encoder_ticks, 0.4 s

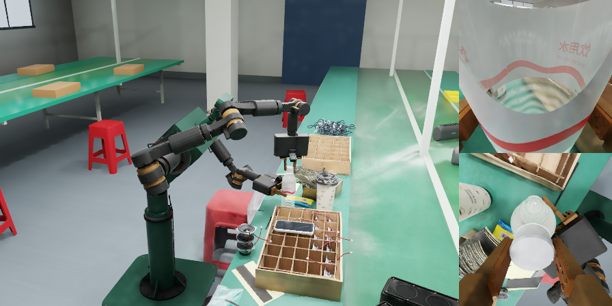R joints 67 110 131 28 -31 87 107, 639 -21 233, 0 0 -100, -95 -33 0, 31. L joints 6 92 -11 -98 38 62 -71, 639 -22 115, 88 -47 -8, -48 -88 1, 60. Base. Camera 776 -1673 897, -22 91 -34, 97 24 0
2816,3295,3544,2364,1693,3037,3266,31,2121,3098,1927,932,2483,2754,1239,60,0,0,2048

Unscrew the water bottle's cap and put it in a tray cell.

2800,3294,3598,2361,1630,3043,2844,20,2122,3099,1928,933,2478,2758,1245,49,0,0,2048
